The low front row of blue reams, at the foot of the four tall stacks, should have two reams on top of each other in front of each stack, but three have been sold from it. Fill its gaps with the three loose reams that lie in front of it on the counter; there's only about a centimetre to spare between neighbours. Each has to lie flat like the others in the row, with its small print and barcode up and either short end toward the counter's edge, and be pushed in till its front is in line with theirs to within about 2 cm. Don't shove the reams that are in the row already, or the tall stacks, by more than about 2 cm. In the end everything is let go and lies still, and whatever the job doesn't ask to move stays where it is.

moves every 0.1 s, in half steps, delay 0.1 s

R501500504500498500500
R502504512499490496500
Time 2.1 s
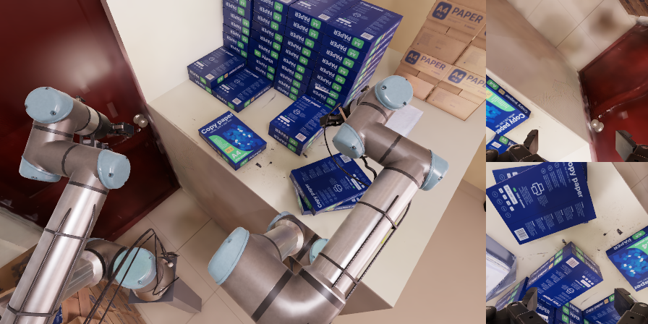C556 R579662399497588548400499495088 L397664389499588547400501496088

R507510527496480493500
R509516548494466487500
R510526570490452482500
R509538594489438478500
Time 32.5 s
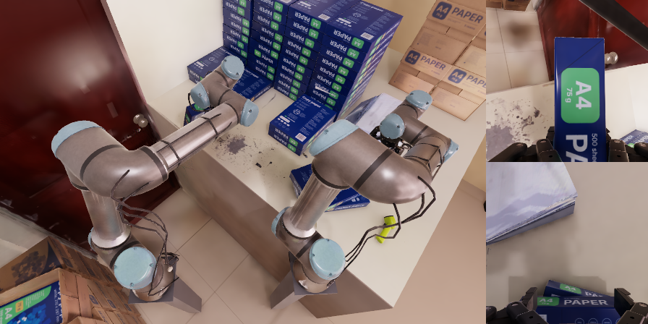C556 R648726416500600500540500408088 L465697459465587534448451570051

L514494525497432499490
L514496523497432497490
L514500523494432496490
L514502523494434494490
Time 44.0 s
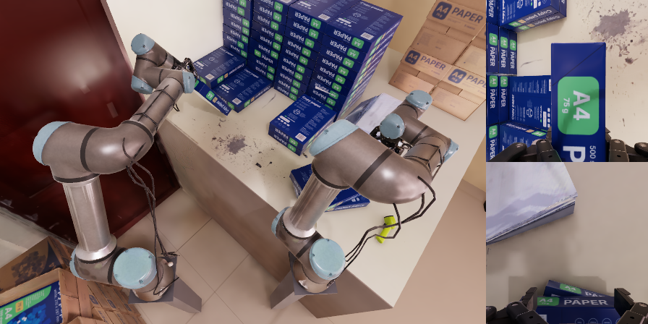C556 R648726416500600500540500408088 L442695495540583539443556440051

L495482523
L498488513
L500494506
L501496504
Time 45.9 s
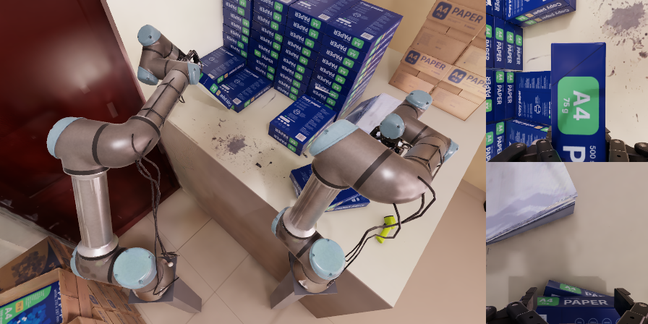C556 R648726416500600500540500408088 L448693504538583540443555439051

L537504536
L537504536
L537504536502500499490
L537504536
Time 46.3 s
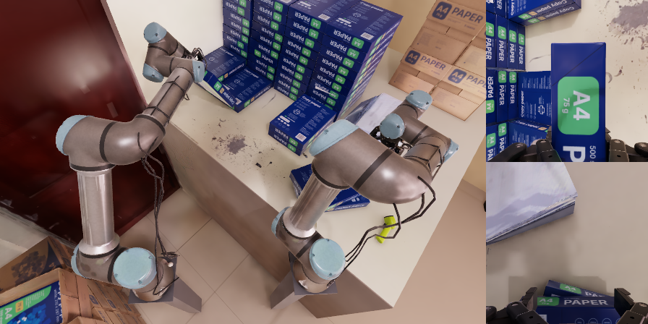C556 R648726416500600500540500408088 L451693508538583540443555439051

L535504537
L535504537
L535506537501500497490
L537506536
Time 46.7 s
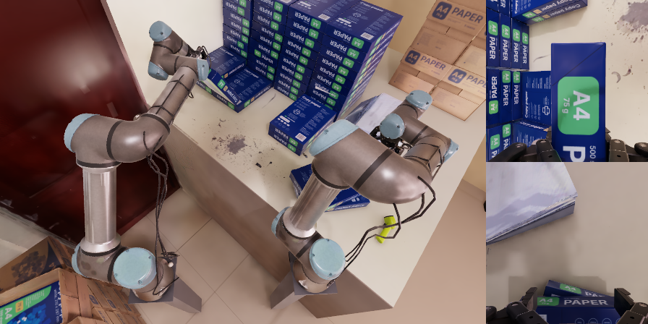C556 R648726416500600500540500408088 L455693513539583540443556440051

L537506536
L537504536
L537504536501500497490
L536504535
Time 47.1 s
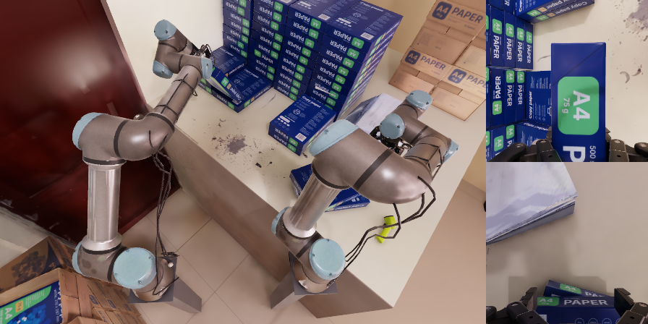C556 R648726416500600500540500408088 L459694517539582541443557440051

L536504535
L536504535504500499490
L537504536
L537506536
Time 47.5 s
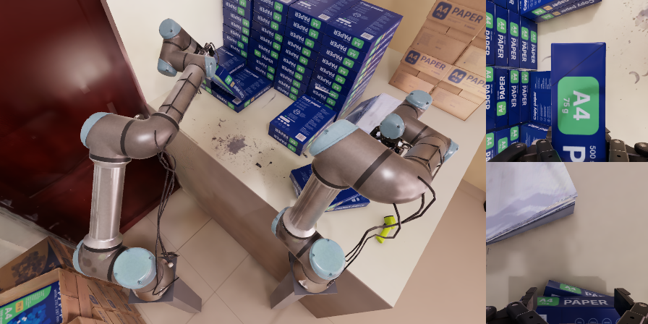C556 R648726416500600500540500408088 L463695521540582541444558440051

L537506536503500497490
L537506536
L536510535
L536514535503500497490
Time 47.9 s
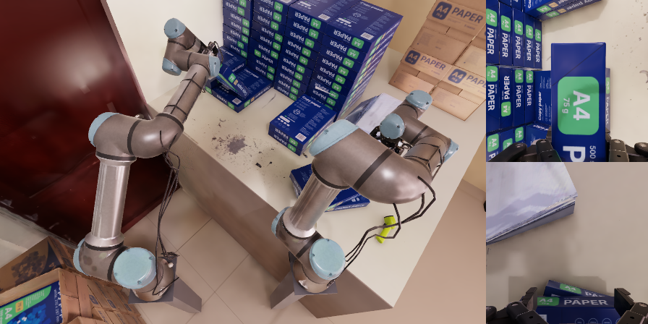C556 R648726416500600500540500408088 L467695526541581542444559441051

L533516531505500496490
L520520517506500494490
L508524504508500493490
L495526491510500491490
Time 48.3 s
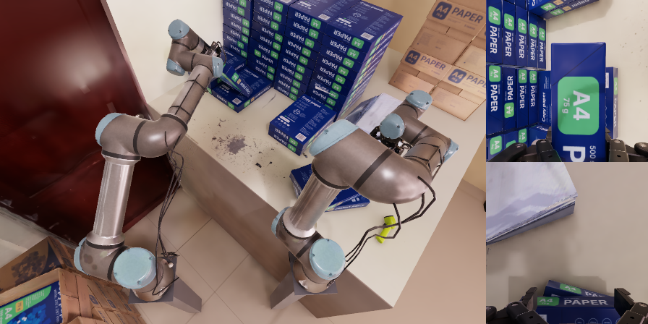C556 R648726416500600500540500408088 L471697529542580544445561442051

L485530480510500491490
L478520476512500490490
L474520473512500490490
L472522471512500490490
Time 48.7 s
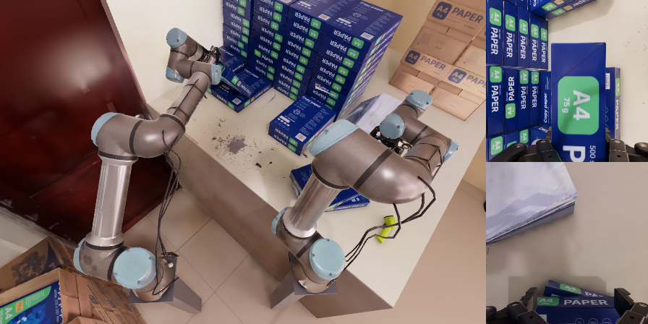C556 R648726416500600500540500408088 L469702527545576547448565445051

L472524471512500490490
L472526471513500487490
L472528471513500487490
L471528469513498487490
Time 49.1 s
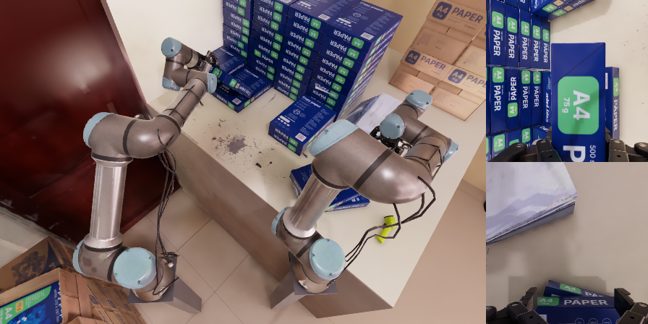C556 R648726416500600500540500408088 L467704524549572550450570448051

L471528469513498487490
L471530469513498487490
L471530469513500487490
L472532471515500487490
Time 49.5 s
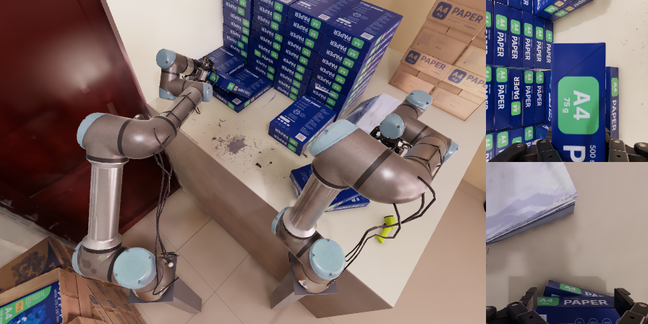C556 R648726416500600500540500408088 L464708521552566554455575452051

L472532471515500487490
L474532473515500487490
L474534473515500487490
L475534474515500487537
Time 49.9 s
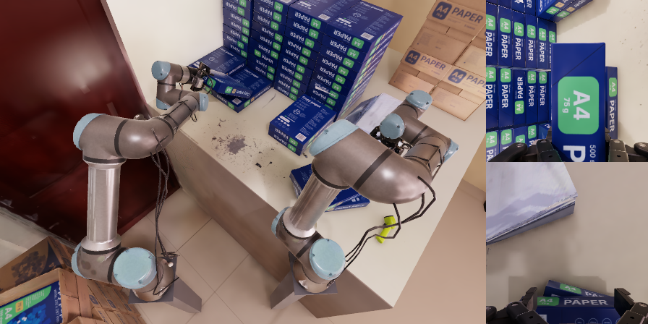C556 R648726416500600500540500408088 L460712518556559558459581458050

L475534474514500485537
L478538476514500485537
L480540477511500488537
L481550479506498494530
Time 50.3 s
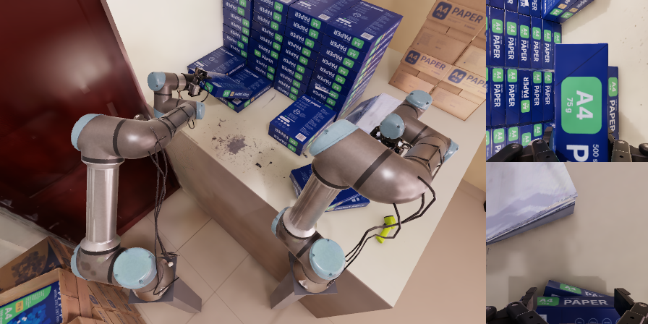C556 R648726416500600500540500408088 L457714515560551562465586464073

L481556479501498497515
R497510499 L484558484
R497522497 L487560487
R494534496 L491560490
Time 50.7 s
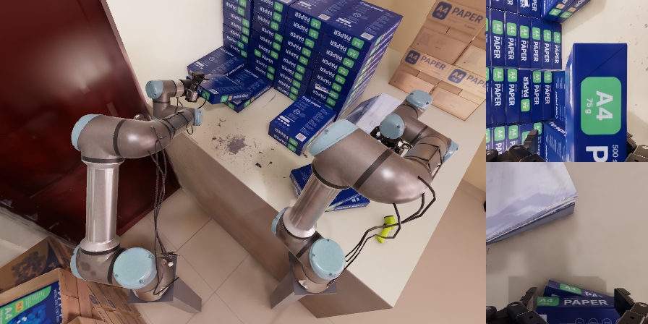C556 R648726416500600500540500408088 L455719513560549563466587465088

R492544496 L496562493
R492548494 L498564494
R490550495 L499564496
R490550495 L503564501
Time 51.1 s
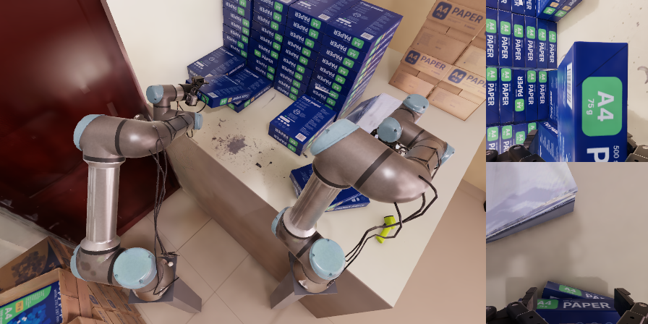C556 R648730415500600501540500408088 L455724512560549564466587465088

R490550495 L506562504
R490550495 L509560508
R490550495 L515552514
R490550495 L523546520
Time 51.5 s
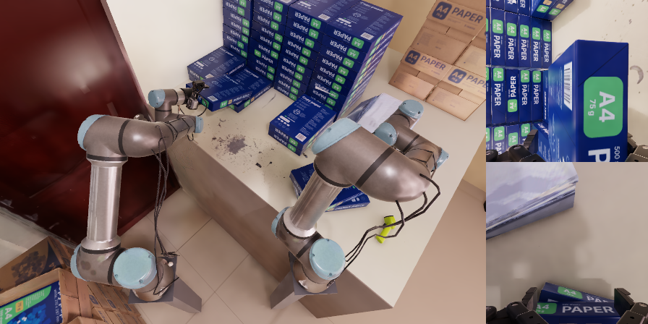C556 R647736415500600501540500408088 L455731513560549563466587465088

R489550493 L527542525
R487550494 L530534528
R486550494 L533530531
R485550492 L536526533
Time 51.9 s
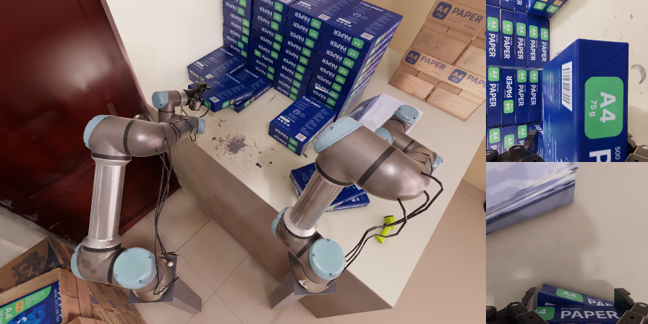C556 R646743414500600501540500408088 L458735516560549563466587465088

R486544494 L536526533
R486538494 L536524533
R488532495 L536524533
R488528495 L536522535
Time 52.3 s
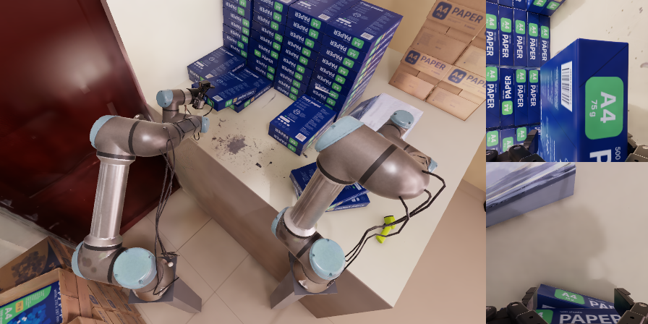C556 R644747413500600501540500408088 L461736520560549563466587465088

R488526495 L536522535
R488524495 L536522535
R480522492 L536522535
R474520490 L536522533
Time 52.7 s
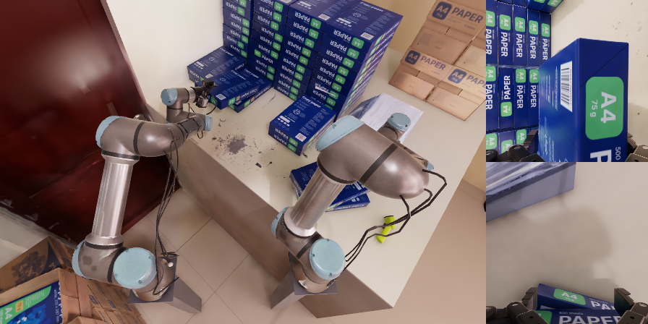C556 R643750413500600501540500408088 L466737524560549563466587465088

R466518486 L536522533
R461512483 L536522533
R457506482 L536524535
R456504481 L536524535
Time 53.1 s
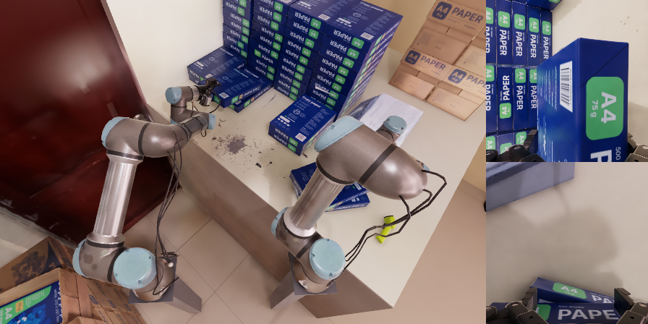C556 R640752411500600500540500408088 L469739528560549563466587465088

R454502481 L536524535
R452502480 L536522535
R450502480 L536522533
R449502479 L536522533
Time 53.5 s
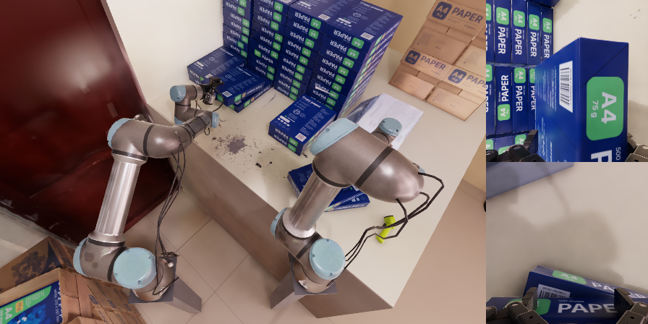C556 R635753409500600501540500408088 L473740532560549563466587465088

R449502479 L536522533
R449502479 L536524533
R454502481 L536524535
R457502482 L536524535
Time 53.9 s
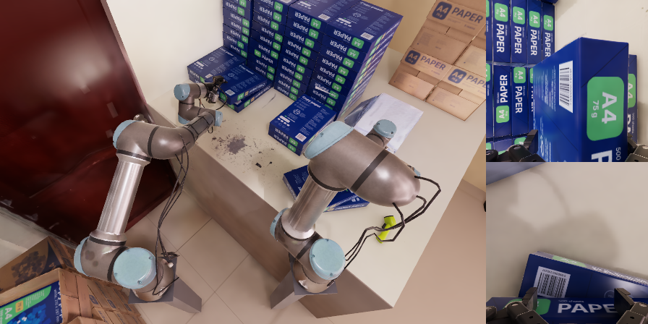C556 R629753407500600501540500408088 L477741537560549563466587465088

R461500483 L536522535
R469500489 L533522531
R479502492 L532520528
R496502499 L529518524
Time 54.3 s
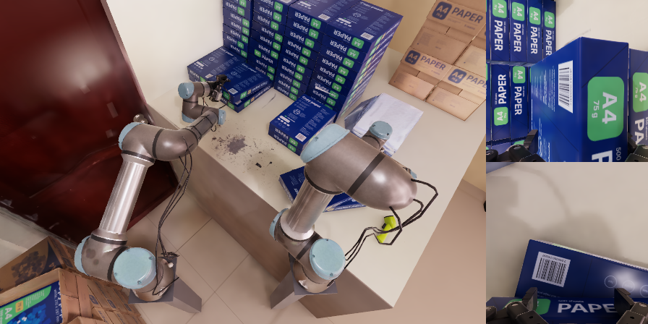C556 R625752405500600501540500408088 L482743541560549563466587465088

R513502506 L529516524
R525502511 L526514521
R535502516 L523512520
R543500518 L514512510
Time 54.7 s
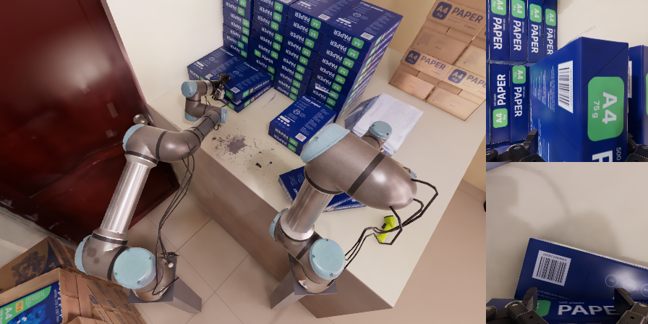C556 R626753406500600500540500408088 L485743544560549563466587465088

R546500519 L507512502
R546500519 L498512494
R546500519 L492512488
R546500519 L489512485
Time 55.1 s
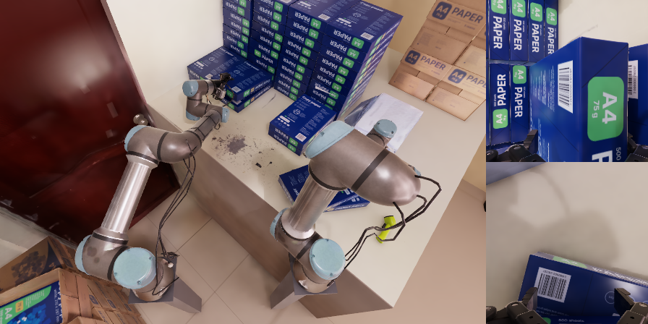C556 R632753408500600500540500408088 L485744545560549563466587465088

R546500519 L486504481
R547500521 L484500482
R547500521 L481502481
R543500518 L478502478
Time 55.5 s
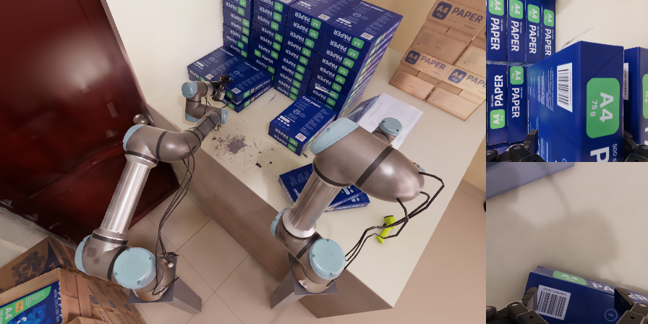C556 R637753410500600500540500408088 L484745543560549563466587464088

R539498517 L474502473
R534498514 L472502471
R526498510 L475502474
R521496508 L478498476
